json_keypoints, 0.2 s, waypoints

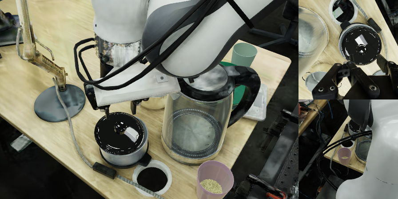R 497 283 142, 9 3 -100, 57 82 8, 55. Camera 217 539 587, 42 -53 -74, -79 -61 0
{"arm": {"points": [486.2, 279.2, 261.5, 475.4, 252.5, 139.2, 517.7, 313.8, 144.9]}}

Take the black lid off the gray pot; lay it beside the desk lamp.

{"arm": {"points": [487.0, 280.0, 252.4, 477.5, 253.1, 130.1, 519.2, 314.5, 136.0]}}
